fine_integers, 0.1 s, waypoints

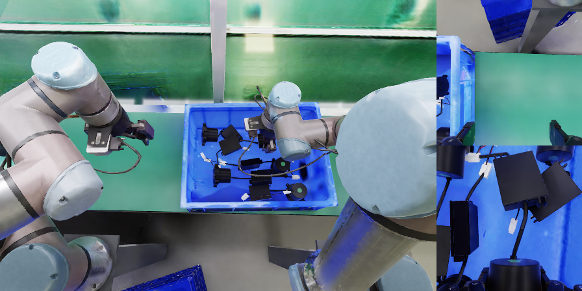R 420 -165 74, 0 0 -100, 99 13 0, 58. L 315 241 301, 0 0 -100, -3 100 0, 88. Camera 74 -4 901, 37 1 -93, 2 -100 0
41959,-16518,7449,-20642,-23626,-10,5758,31505,24087,30111,519,-31407,-53,8760

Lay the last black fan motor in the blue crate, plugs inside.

41802,-16949,3946,-20604,-23621,0,1750,31544,23965,30138,527,-31397,-103,8760
